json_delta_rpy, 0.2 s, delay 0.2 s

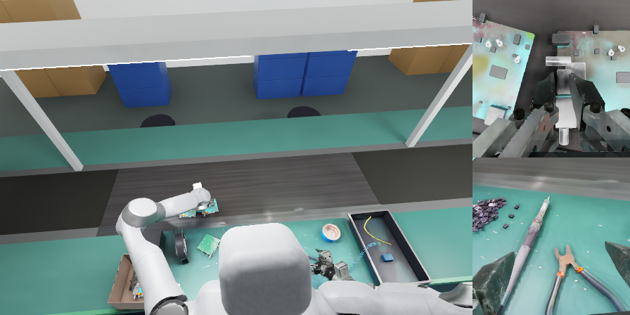R 292 -287 114, 77 28 -58, 34 -94 0, 87. L 647 215 11, 42 8 -91, 18 -98 -1, 15. Camera -124 46 1228, 68 -3 -73, -7 -100 -2

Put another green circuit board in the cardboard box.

{"right": {"grip": 1.00}, "left": {"position": {"x": 0.7, "y": 0.7, "z": 26.3}, "grip": 0.00}}
